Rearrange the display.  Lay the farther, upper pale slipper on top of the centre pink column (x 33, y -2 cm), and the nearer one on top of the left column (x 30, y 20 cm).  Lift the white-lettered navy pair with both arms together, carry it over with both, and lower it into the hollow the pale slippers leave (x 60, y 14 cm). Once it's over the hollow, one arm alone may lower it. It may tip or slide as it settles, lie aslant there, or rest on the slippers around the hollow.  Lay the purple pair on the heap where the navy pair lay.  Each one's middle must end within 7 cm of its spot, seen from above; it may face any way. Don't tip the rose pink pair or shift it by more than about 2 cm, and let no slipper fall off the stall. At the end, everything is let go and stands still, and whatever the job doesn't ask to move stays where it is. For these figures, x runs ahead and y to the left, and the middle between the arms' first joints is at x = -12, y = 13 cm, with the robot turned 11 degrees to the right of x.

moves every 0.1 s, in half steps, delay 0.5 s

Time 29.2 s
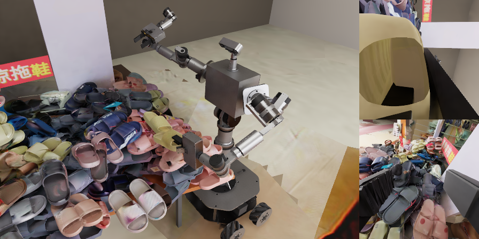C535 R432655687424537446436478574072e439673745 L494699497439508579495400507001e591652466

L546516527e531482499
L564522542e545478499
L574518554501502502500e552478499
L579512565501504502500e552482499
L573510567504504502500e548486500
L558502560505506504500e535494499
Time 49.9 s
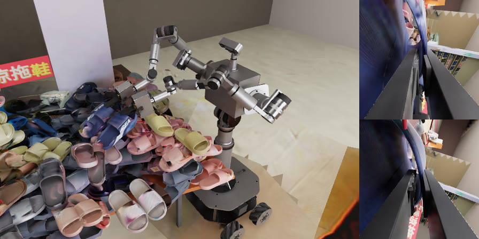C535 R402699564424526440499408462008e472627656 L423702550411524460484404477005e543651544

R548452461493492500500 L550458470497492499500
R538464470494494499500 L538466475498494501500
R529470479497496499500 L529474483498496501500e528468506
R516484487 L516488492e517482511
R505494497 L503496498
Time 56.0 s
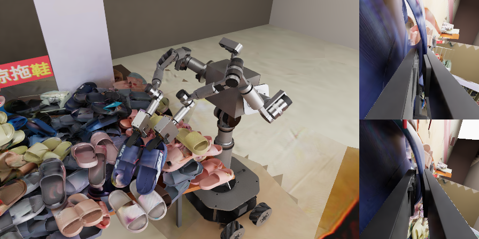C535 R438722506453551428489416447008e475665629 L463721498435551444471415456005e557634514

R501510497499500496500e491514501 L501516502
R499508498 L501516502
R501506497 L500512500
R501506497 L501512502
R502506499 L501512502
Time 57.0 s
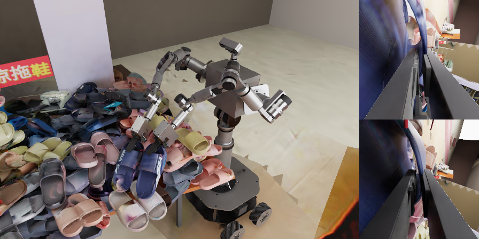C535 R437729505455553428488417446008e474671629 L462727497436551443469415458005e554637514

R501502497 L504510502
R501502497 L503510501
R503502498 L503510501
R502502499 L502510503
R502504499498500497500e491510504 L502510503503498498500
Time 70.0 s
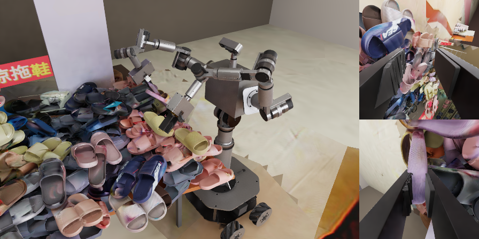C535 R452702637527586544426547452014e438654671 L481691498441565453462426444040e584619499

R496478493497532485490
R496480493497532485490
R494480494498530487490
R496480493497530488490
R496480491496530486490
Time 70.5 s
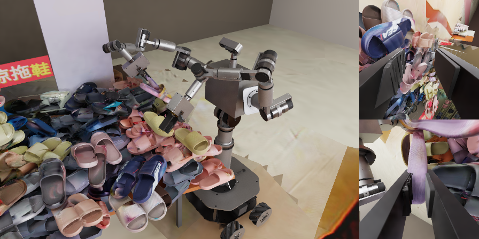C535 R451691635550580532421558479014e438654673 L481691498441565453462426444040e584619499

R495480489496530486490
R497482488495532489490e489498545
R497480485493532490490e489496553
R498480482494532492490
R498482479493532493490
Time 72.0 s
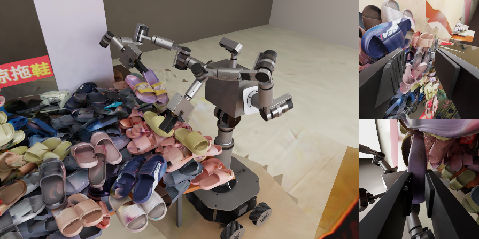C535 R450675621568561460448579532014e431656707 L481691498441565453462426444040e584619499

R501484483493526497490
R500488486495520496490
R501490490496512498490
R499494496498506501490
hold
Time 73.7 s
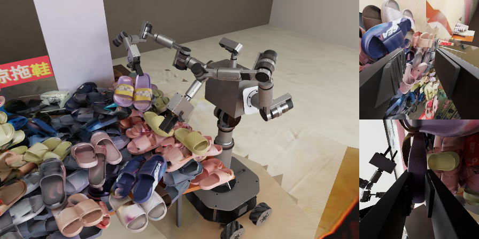C535 R444677603535555424479584551014e435656725 L481691498441565453462426444040e584619499

R495544446492518506490e495496463
R506532455491510504490e495496467
R511520466489504502490e499498477
R510512482494500502490e498498487
R504506495e499500496
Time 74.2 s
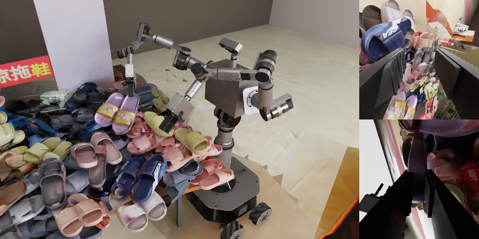C535 R432698582505557418497582557014e433656715 L481691498441565453462426444040e584619499

hold
hold
hold
hold
R497508499
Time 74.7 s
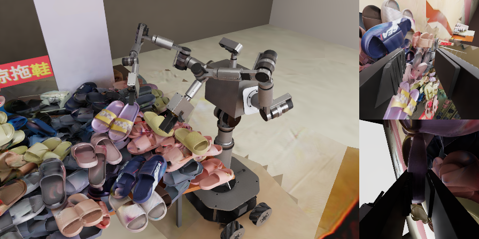C535 R433704573498551414499586551014e432655709 L481691498441565453462426444040e584619499

R497516499
R498518501
R498518501
R498520501
R498520501
R497518499
R499514498
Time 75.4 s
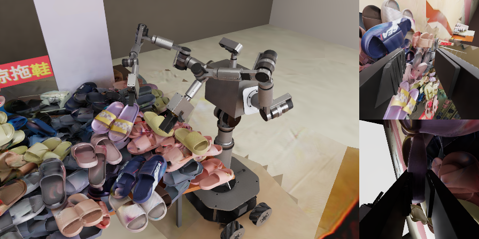C535 R433706573498551414499586551014e431656708 L481691498441565453462426444040e584619499

R500512500
R498512501
R498514501
R498512501
R500510500
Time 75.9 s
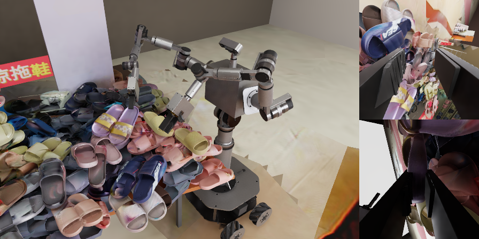C535 R432710573498551414499586551014e431657708 L481691498441565453462426444040e584619499

R500510500
R500508500
R498506501
R497506499
R500506500
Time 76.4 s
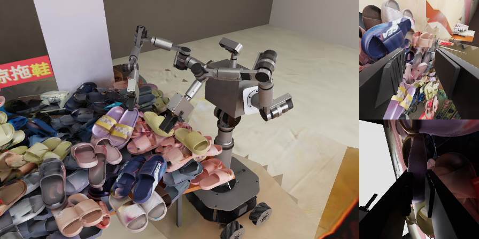C535 R432714573498551414499586551014e430658707 L481691498441565453462426444040e584619499

R500506500
R500506500
R500506500
R500504500
R500504500
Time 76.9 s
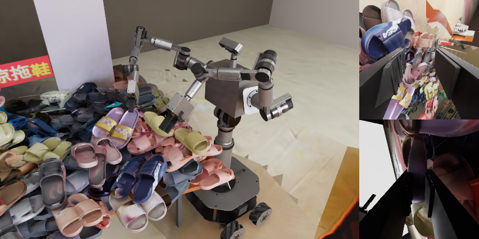C535 R432715573498551414499586551014e430659707 L481691498441565453462426444040e584619499

R500506500
R500506500
R498506501
R498506501
R500506500
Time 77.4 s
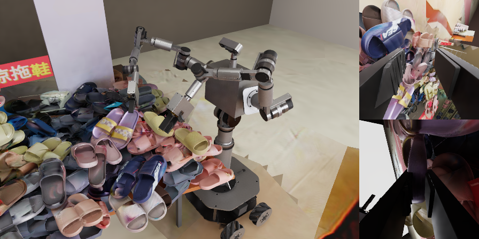C535 R432717573498550414499586550014e430659707 L481691498441565453462426444040e584619499

R500504500
hold
hold
hold
hold
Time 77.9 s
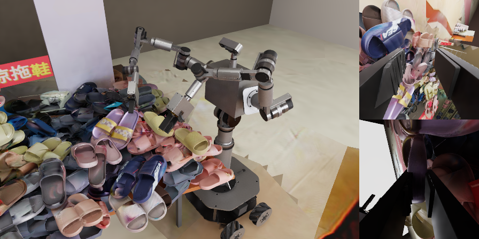C535 R432717573498550413498587550014e430660707 L481691498441565453462426444040e584619499

R500514500502502499534
R502524499500502500534
R503530498500500500514
R502518499
R504480538
R503446574
R501422571
R502408558
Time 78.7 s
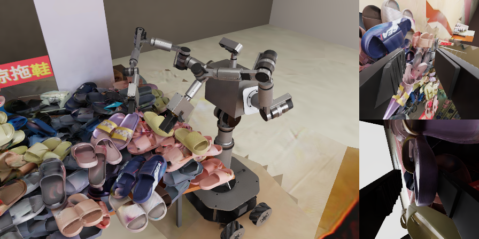C535 R432721572497550413498587550048e430659708 L481691498441565453462426444040e584619499

R503400537
R497394521
R498436508
R499480498
R500500500
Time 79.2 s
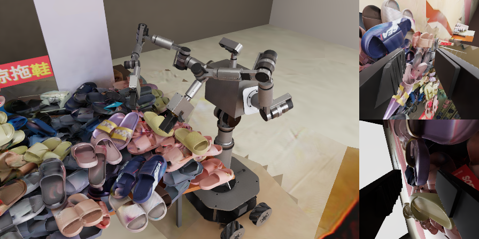C535 R433710585498551414499586551048e433657719 L481691498441565453462426444040e584619499

hold
hold
R502502503e501500502
R506502513504498502500e502500506
R514502524510492508500e505498511
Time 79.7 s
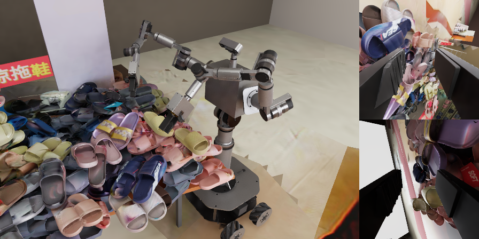C535 R433694589497550413498587550048e436655726 L481691498441565453462426444040e584619499

R520502535513488513500e508498516
R524502547514486515500e510500522
R527504559518484517500e511500528
R529506569522482519500e513502530
R528504579524480522500e514504532
R526506591525478524500e516506535
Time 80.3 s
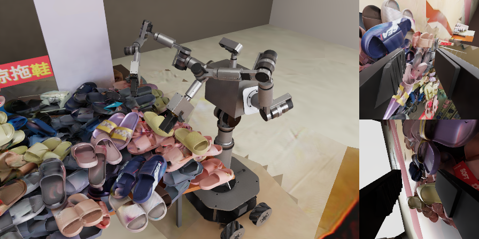C535 R435695593499555416493583555048e437654728 L481691498441565453462426444040e584619499

R523508597525476524500e518508538
R519510605526476526500e518512538
R518508610526478526500e518514538
R513508614528478525500e517516537
R508508614527478523500e516516532
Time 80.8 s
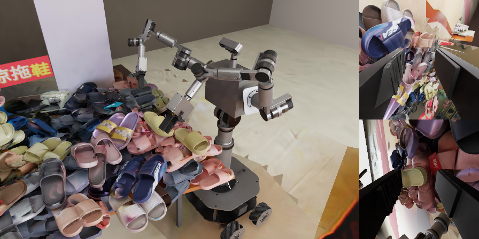C535 R443698616501574433465563569048e441655736 L481691498441565453462426444040e584619499

R504508612528480520500e515518531
R502506609528484520500e515518526
R501504600524486518500e514518524
R499504589522486515500e512518521
R500502577519490511500e508514516
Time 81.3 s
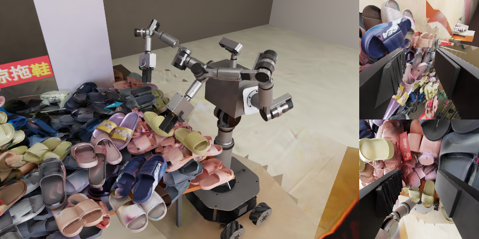C535 R448702647494589456437531571048e445659746 L481691498441565453462426444040e584619499

R499500560515492509500e508512512
R498500544512494507500e507510510
R499500524505496504500e504506507
R500500507e502502503
hold
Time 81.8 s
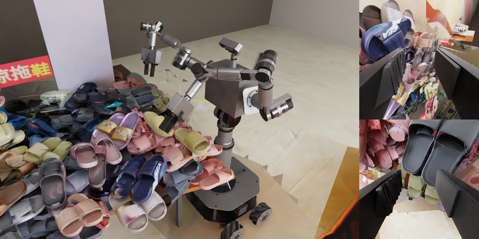C535 R448703674485596477425504566048e449663753 L481691498441565453462426444040e584619499

hold
hold
hold
R497512507504494499500
R496522512509490496500
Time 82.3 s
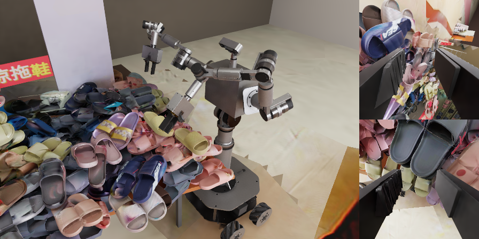C535 R448703680482596481422498563048e450665755 L481691498441565453462426444040e584619499

R494524513508488494500
R495520511507488496500
R496520512507490496500
R494522513508488494500
R494522513508488494500
R496520512507490496500
R496520512507490496500e494510499
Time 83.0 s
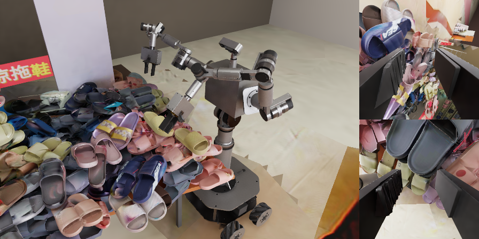C535 R447707683486598485417496556048e451666756 L481691498441565453462426444040e584619499

R494522513509488496500e494510499
R493522512508486497500
R495520511507488496500
R495520511507490496500
R494522513508488494500
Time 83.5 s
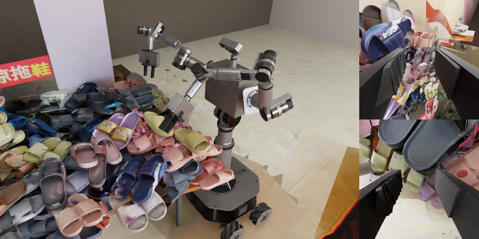C535 R446714687492599492411497545048e452667757 L481691498441565453462426444040e584619499

R495522515508488494500
R496520512508490497500
R495520511508488497500
R494522513508488494500
R494524516508488494500
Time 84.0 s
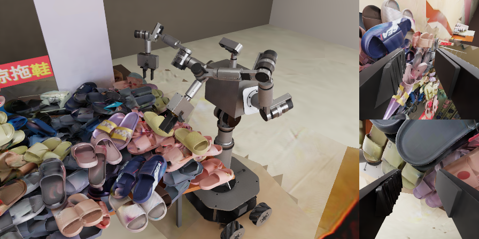C535 R444719690496600497406497535048e452667757 L481691498441565453462426444040e584619499

R494520513507488496500
R498520504503496498500
R500522500
R500520500e496510501
R500518500e496512501
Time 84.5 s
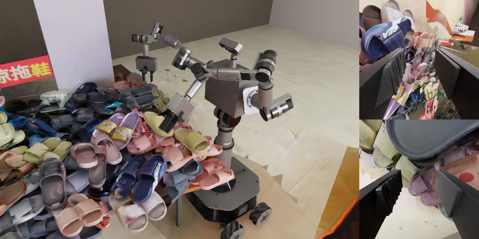C535 R442726694500600506402499522048e452667757 L481691498441565453462426444040e584619499

R499512496
R499512498
R500512500
R500510500
R500510500
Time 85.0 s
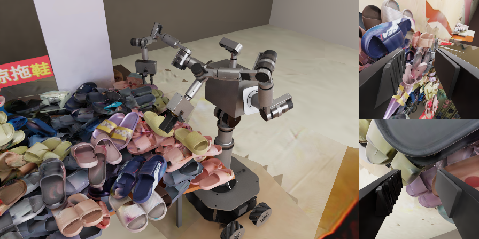C535 R442731694502600507402500520048e452667757 L481691498441565453462426444040e584619499

R500510500
R500510500
R500508500
R500506500
R500506500
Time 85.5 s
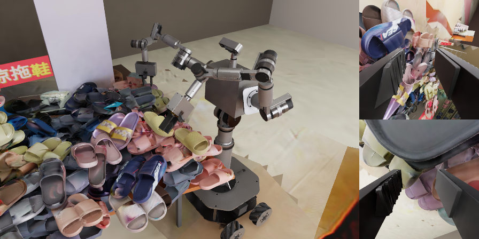C535 R442734694501600507402500520048e452667757 L481691498441565453462426444040e584619499

R500506500
R500506500
R500506500
R501504502
R500504500
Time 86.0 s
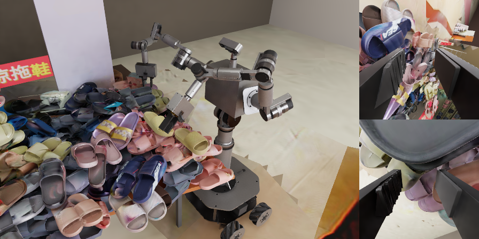C535 R442736694501600507402500520048e452667757 L481691498441565453462426444040e584619499

R500506500
R500504500e494510499
R500504500e494512499
R499504496
R500504500
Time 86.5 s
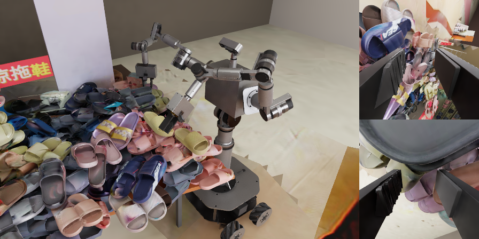C535 R442737694501600507402500520048e452667758 L481691498441565453462426444040e584619499

R500504500
R499504498
hold
hold
hold
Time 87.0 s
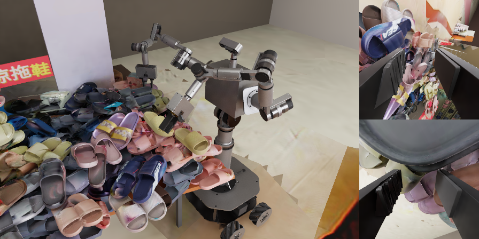C535 R442739694501600507402500520048e451669758 L481691498441565453462426444040e584619499

hold
R498500494
R497500485
R496500483
R497500488
R502502489500502500500
R506506487500506500500
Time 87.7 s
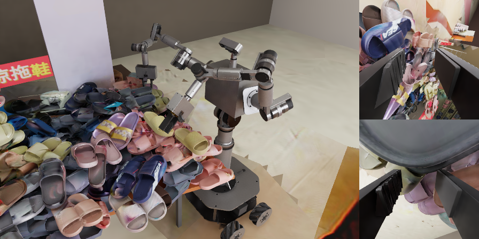C535 R442739693501600507402500519048e451668757 L481691498441565453462426444040e584619499

R506506484500508500500
R503502491
R503504491500506500500
R505506485500508500500
R506504487500508500500
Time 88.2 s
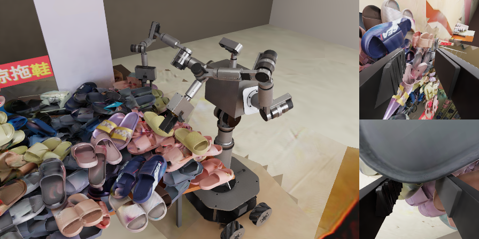C535 R442740689501600507402500522048e449664754 L481691498441565453462426444040e584619499

R503502491
R502506492500504500500
R503508491500506500500
R503508491
R502508492500504500500
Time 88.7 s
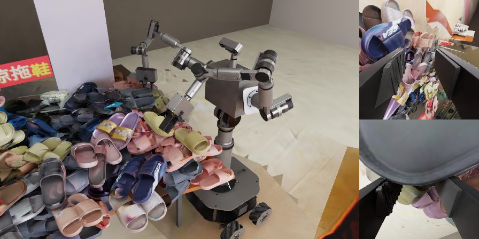C535 R443741686502600507404500527048e448661751 L481691498441565453462426444040e584619499

R503506493
R503504493501504502500
R501504494
R499504496500504500500
R501504494
